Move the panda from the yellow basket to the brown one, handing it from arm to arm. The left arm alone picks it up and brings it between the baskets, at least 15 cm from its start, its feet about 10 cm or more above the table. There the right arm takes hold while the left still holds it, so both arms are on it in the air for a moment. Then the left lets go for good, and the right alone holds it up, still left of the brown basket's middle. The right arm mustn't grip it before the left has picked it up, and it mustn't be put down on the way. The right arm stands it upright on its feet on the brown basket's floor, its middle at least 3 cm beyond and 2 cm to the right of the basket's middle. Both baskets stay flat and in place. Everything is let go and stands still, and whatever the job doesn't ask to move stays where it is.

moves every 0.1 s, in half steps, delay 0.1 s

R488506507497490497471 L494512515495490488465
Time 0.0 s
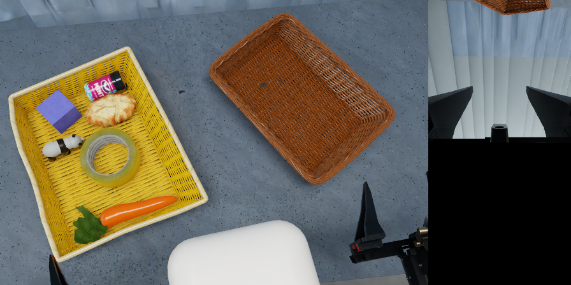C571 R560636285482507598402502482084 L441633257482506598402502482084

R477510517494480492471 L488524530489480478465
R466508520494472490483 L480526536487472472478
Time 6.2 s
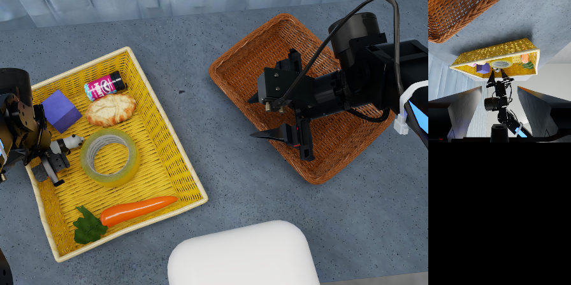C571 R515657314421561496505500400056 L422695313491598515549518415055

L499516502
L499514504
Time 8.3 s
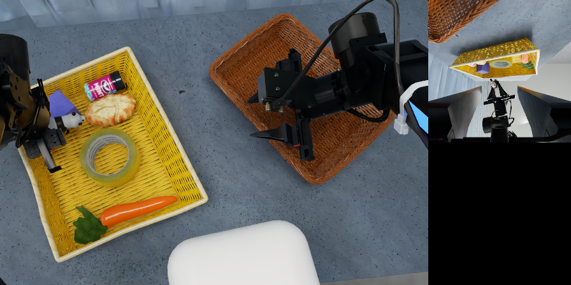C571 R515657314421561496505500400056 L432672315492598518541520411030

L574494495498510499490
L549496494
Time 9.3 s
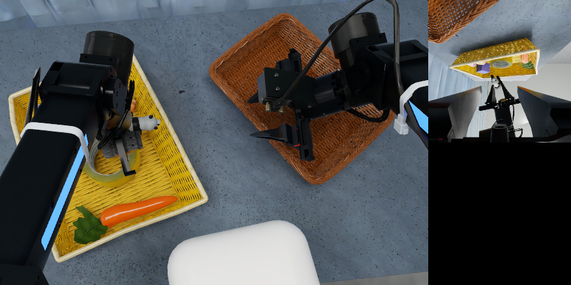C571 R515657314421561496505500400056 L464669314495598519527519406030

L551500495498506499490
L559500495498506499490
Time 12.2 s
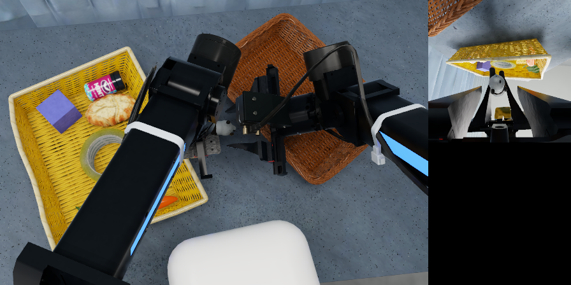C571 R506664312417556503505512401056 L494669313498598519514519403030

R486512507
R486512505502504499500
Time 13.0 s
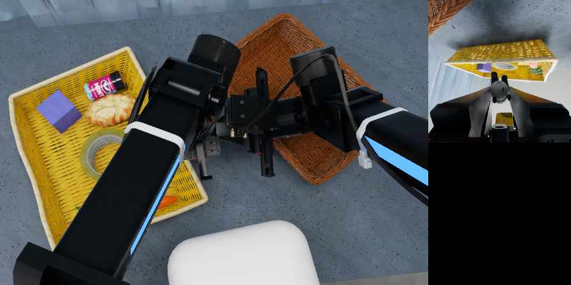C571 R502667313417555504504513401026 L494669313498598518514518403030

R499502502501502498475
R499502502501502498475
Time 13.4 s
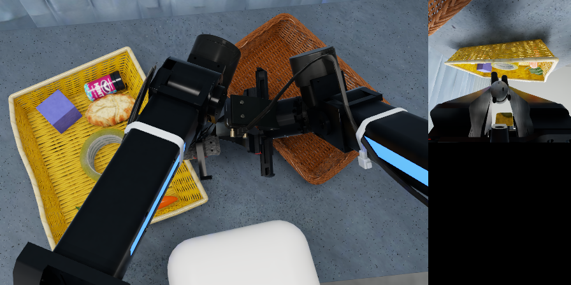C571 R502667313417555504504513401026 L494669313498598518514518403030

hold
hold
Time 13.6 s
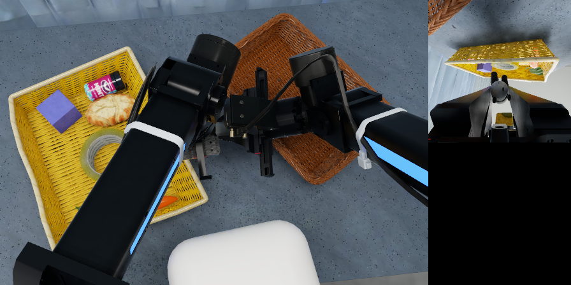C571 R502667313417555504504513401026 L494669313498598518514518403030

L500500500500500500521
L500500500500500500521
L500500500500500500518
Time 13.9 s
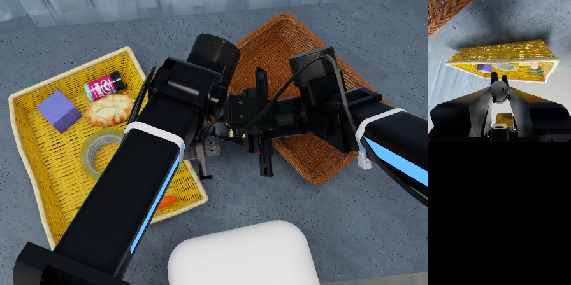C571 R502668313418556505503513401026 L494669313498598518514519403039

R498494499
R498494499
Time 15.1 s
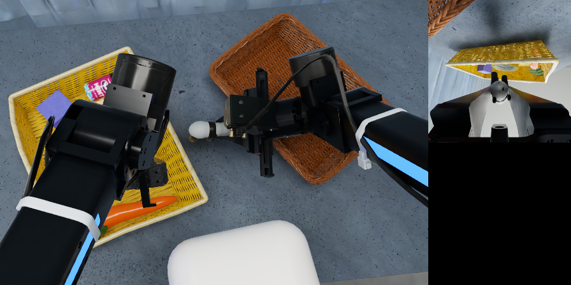C571 R502668313417556505503513401026 L474647302494593536514536408049

L499502504
hold
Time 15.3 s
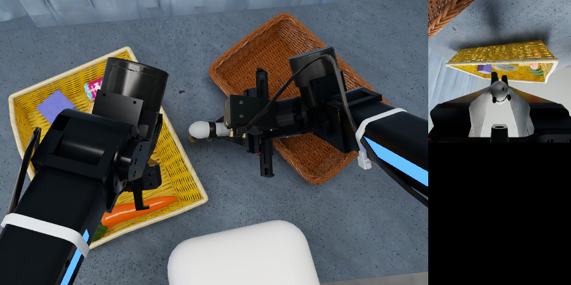C571 R502668313417556505503513401026 L473646301493592538514538409049

hold
hold
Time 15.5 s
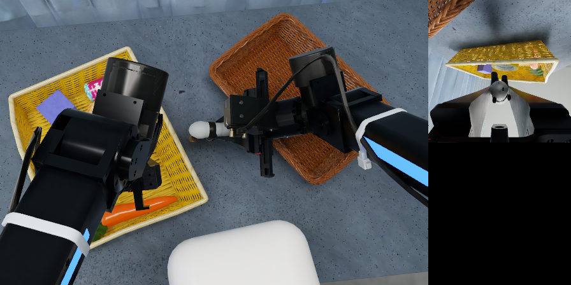C571 R502668313417556505503513401026 L473646301493592538514538409049

R518498519499514502490
R538498535498530501490
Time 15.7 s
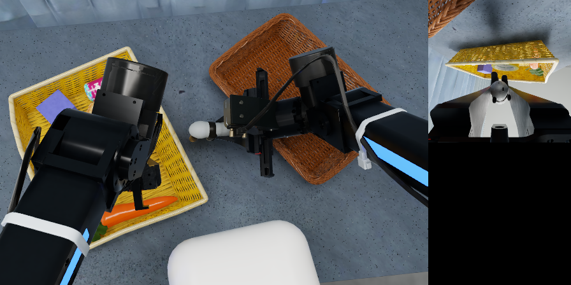C571 R502668313417556505502513401026 L473646302493592538513538409049

R551498551498542501490
R552498555498546501490
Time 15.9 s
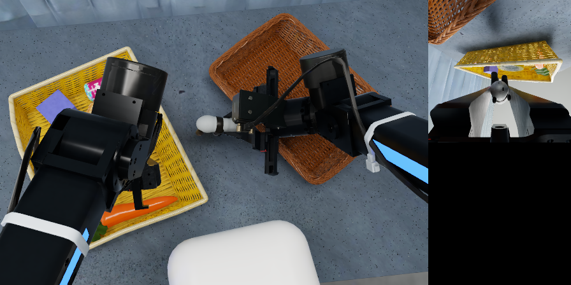C571 R506667316417555513493512401026 L473646302493592538513539409049

R550500553498544501490
R552498553498544501490
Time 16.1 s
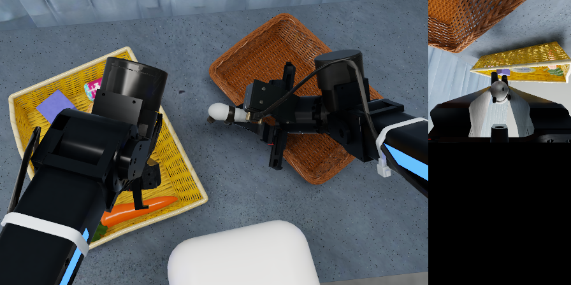C571 R511668321420555523479511403026 L473646302493592538513538409049

R552498553496546501490
R552498553496546501490
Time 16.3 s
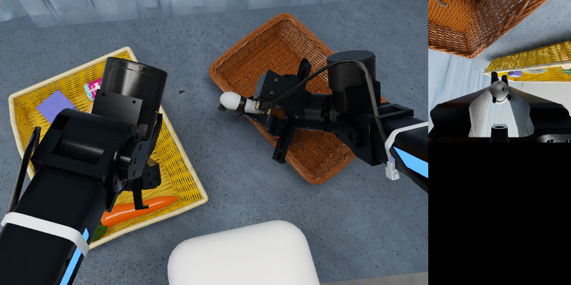C571 R516668325423555533467510406026 L473646302493592538513538409049

R554498554498546501490
R556498554498546501490
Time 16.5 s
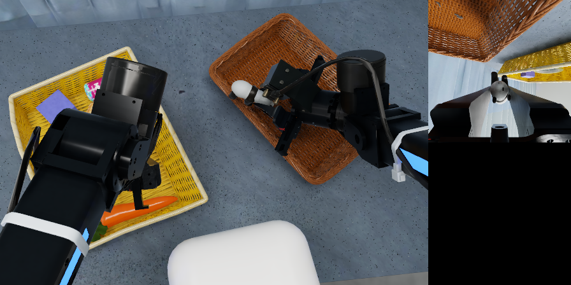C571 R520668329428555542455508411026 L473646302493592538513538409049

R556498554498546501490
R556498554498548501490
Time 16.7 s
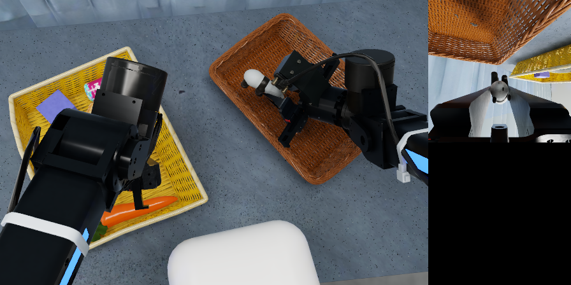C571 R525668333434555551443507418026 L473646302493592538513538409049

R556504552498548501490
R556508552498548501490
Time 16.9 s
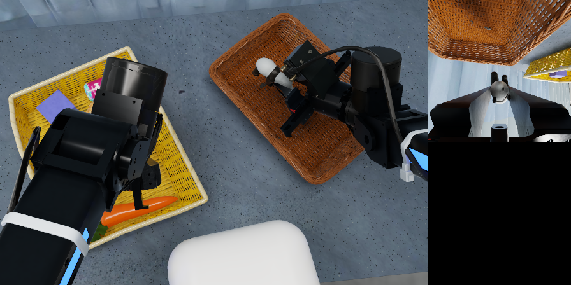C571 R529667337439555557435506424026 L473646302493592538513538409049

R557518550496546501490
R555524550496546501490
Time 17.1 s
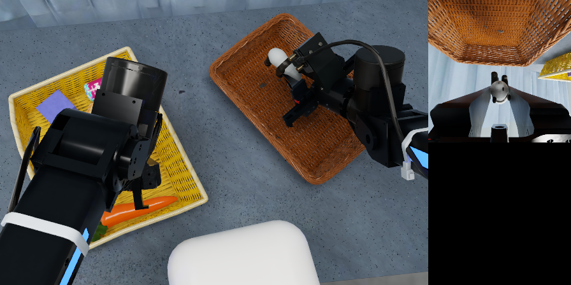C571 R535668342449556565423505436026 L473646302493592538513538409049

R552532545498548501490
R549538542498548501490
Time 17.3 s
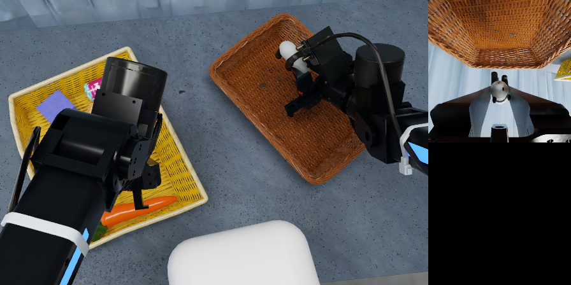C571 R539671346458557571416504447026 L473646302493592538513538409049

R544546537498548501490
R537552533498548499490
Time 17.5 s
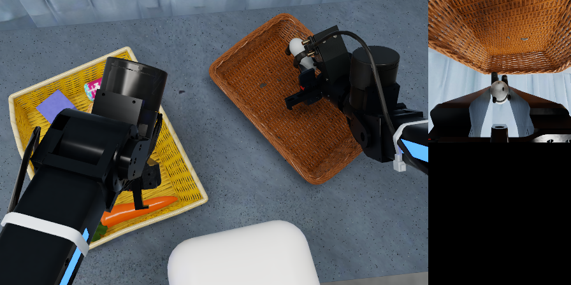C571 R543675349468558575409503459026 L473646302493592538513538409049

R529558524500548500490
R524556519499546502490
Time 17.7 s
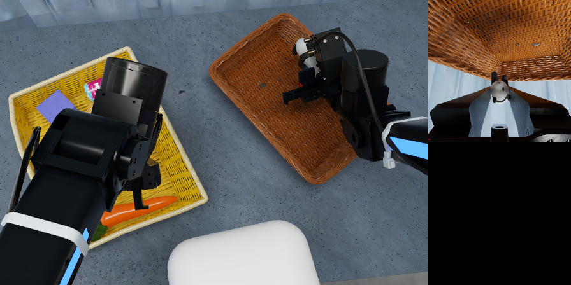C571 R546681352478559578404502471026 L473646302493592538513538409049

R517534513501532502490
R514528510502518501490
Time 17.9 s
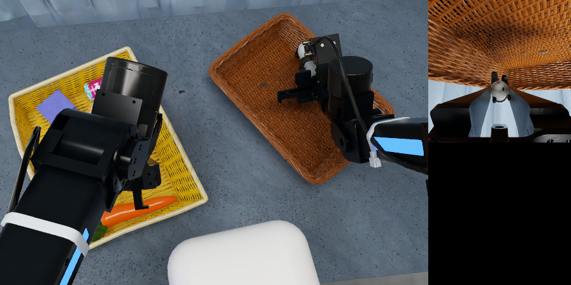C571 R547686352487560579402501482026 L473646302493592538513538409049

R510528509504510499490
R509534505502508499490
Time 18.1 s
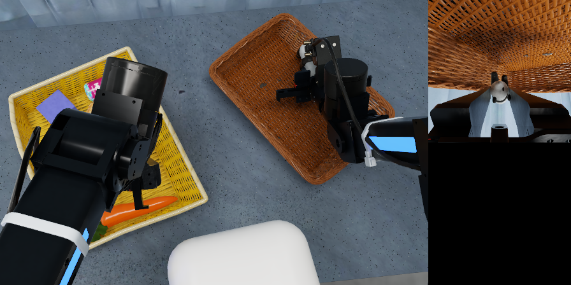C571 R547688353489560580401501486026 L473646302493592538513538409049

R508528502502506499490
R507520506502506499490
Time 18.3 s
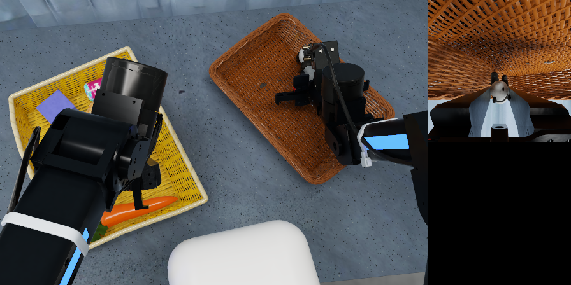C571 R548692353490560579401501486026 L473646302493592538513538409049

R507518506502506499490
R507516504502506499490
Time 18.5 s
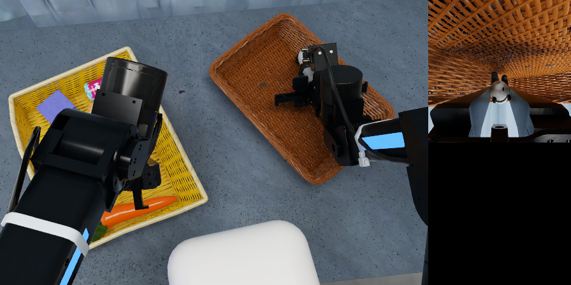C571 R548693353490560580401501486026 L473646302493592538513538409049

R508516502502506499490
R508516502502506499490
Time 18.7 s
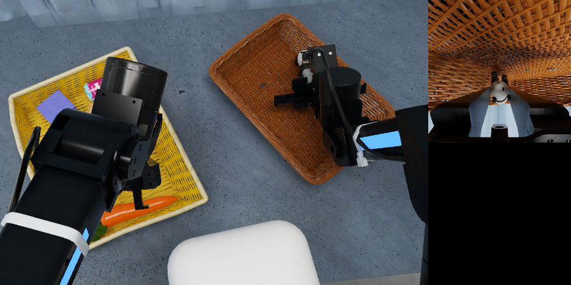C571 R548695353490560580401501487026 L473646302493592538513538409049

R508516502501506498490
R507508504501506496490
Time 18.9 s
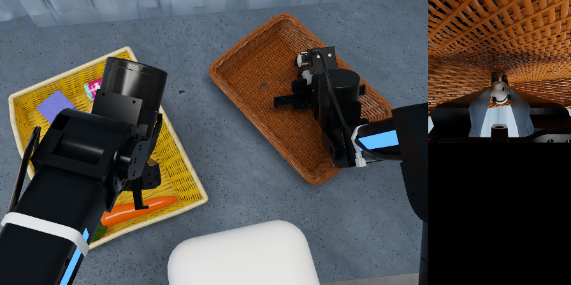C571 R548696353490560580401500487026 L473646302493592538513538409049

R508504502503506497490
R508504500501506498490
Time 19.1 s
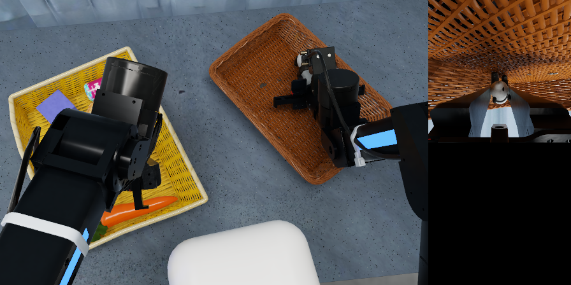C571 R548697354490559580401501487026 L473646302493592538513538409049

R506504500
R506504502
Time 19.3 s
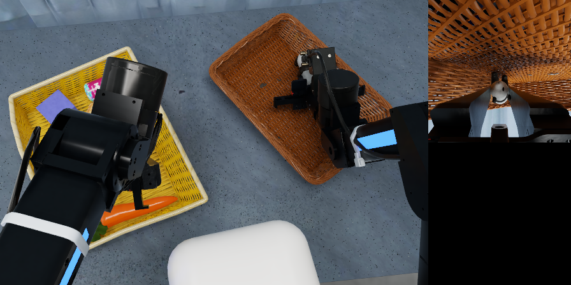C571 R548697354490559580401501487026 L473646302493592538513538409049

R506504500
R504504499
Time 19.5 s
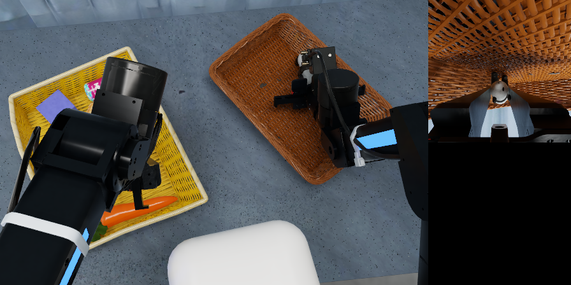C571 R548697354491559580401501488026 L473646302493592538513538409049

hold
hold
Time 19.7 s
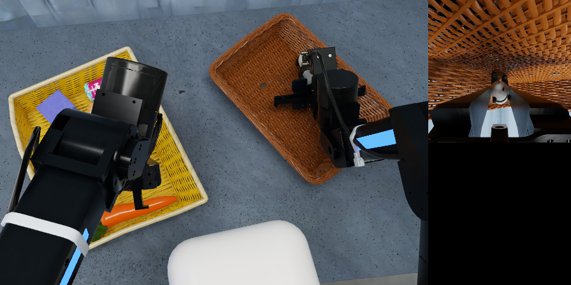C571 R548697354492559580401501489026 L473646302493592538513538409049

hold
R500502500501500498517
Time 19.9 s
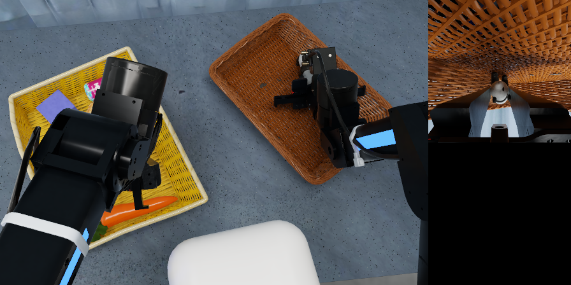C571 R549697354492559580401501489026 L473646302493592538513538409049

R501502498500500500517
R501502498500500500515
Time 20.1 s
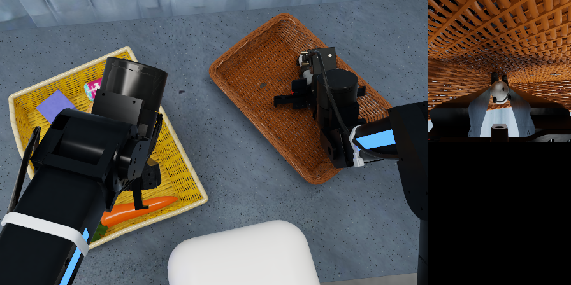C571 R549697354493559580401502490033 L473646302493592538513538409049

hold
hold
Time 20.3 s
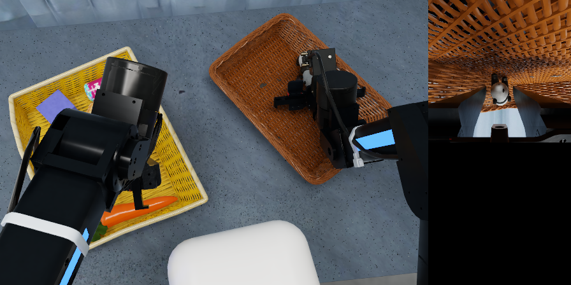C571 R549697354493559580401502490042 L473646302493592538513538409049

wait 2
R501470488
R502442476
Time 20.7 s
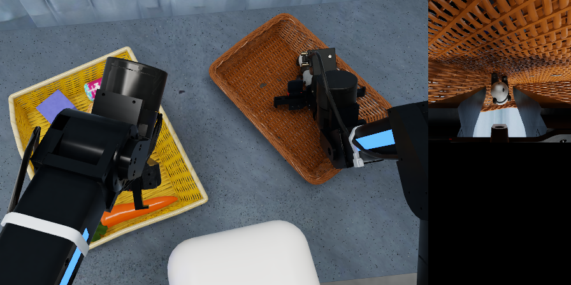C571 R549697353493559580401502490042 L473646302493592538513538409049

R509408467
R517398461
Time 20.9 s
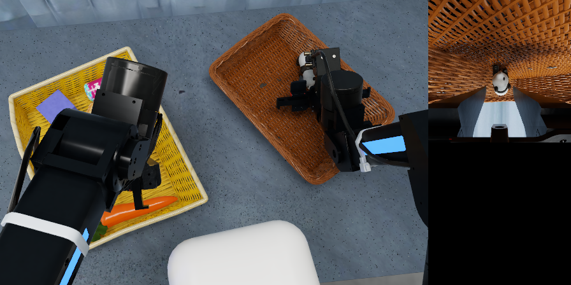C571 R549691350493559580401502490042 L473646302493592538513538409049

R540406459
R560416460
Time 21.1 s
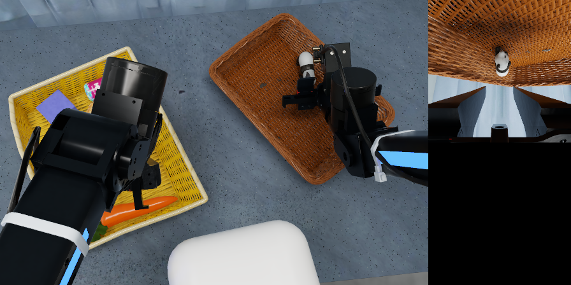C571 R551680347493558581401501490042 L473646302493592538513538409049

R575422460
R575424460
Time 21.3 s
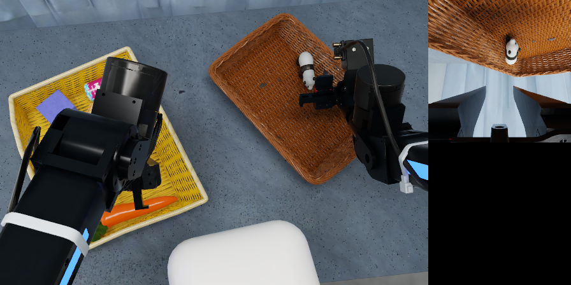C571 R558672343493558581400501491042 L473646302493592538513538409049

R572424461
R570426461
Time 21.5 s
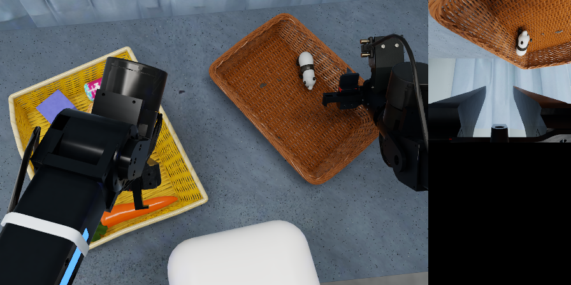C571 R566664340494558581400501492042 L473646302493592538513538409049

R540456473
R512486487
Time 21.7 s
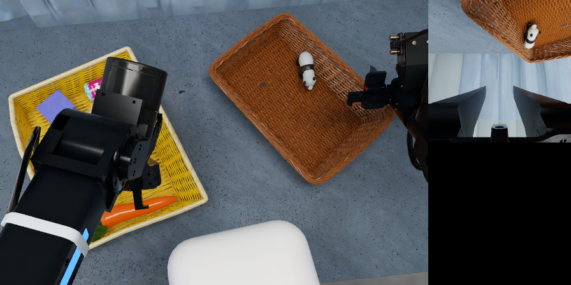C571 R572658337494558581400501492042 L473646302493592538513538409049

R495504495
R497498497
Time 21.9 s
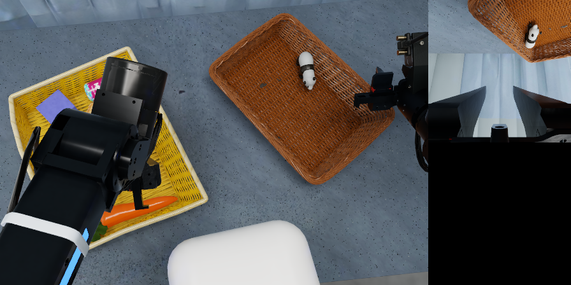C571 R573657336493559581400501491042 L473646302493592538513538409049

hold
hold
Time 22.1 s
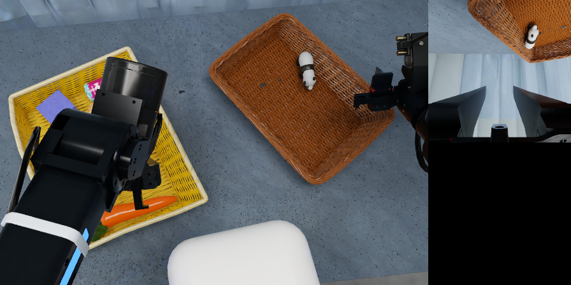C571 R573657336493559581400501491042 L473646302493592538513538409049

hold
hold
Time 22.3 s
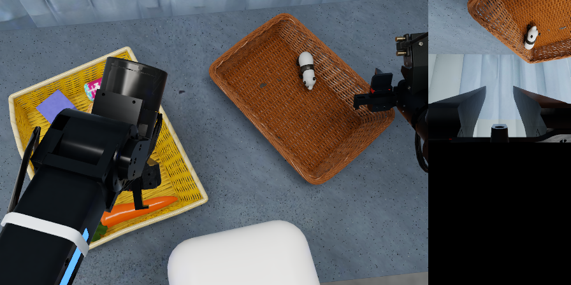C571 R573657336493559580400501490042 L473646302493592538513538409049

hold
hold
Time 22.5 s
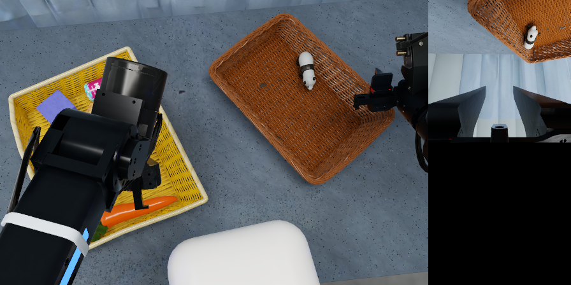C571 R573657336493559580401501490042 L473646302493592538513538409049

hold
hold
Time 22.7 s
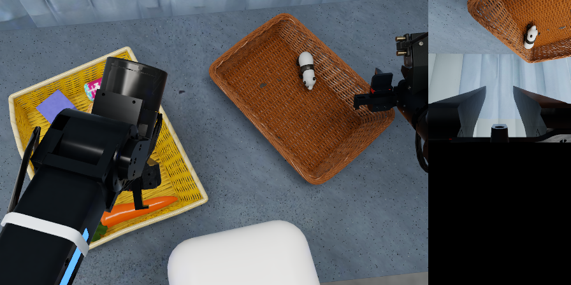C571 R573657336493559580401501490042 L473646302493592538513538409049

hold
hold
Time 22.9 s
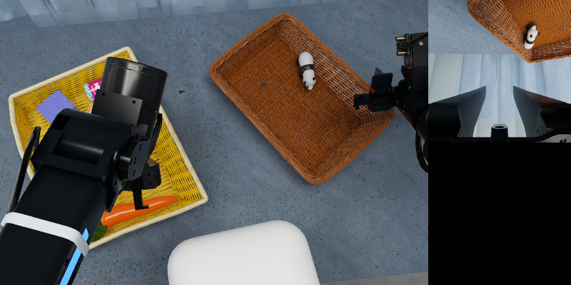C571 R573657336493559580401501490042 L473646302493592538513538409049

hold
hold
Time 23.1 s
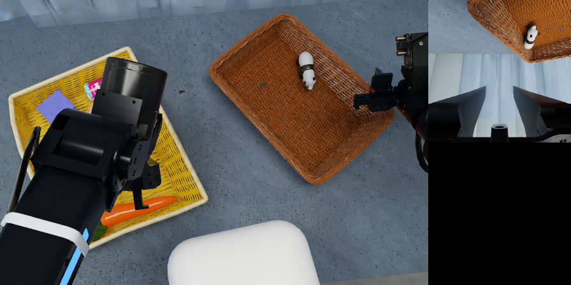C571 R573657336493559580401501490042 L473646302493592538513538409049

hold
hold
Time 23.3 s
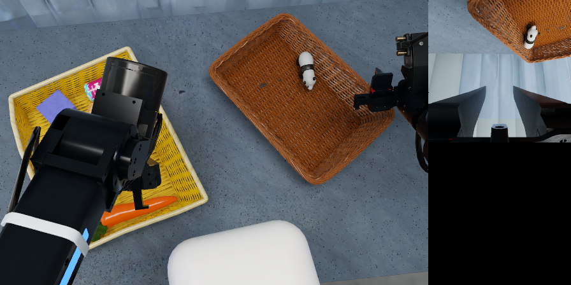C571 R573657336493559580401501490042 L473646302493592538513538409049

hold
hold
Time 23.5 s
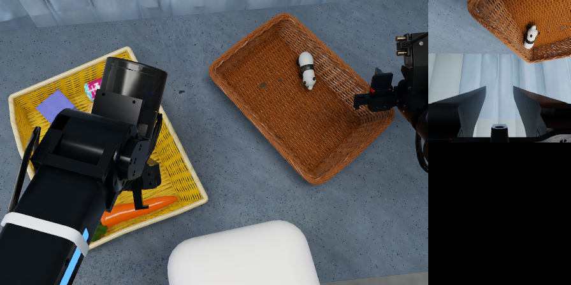C571 R573657336493559580401501490042 L473646302493592538513538409049

done
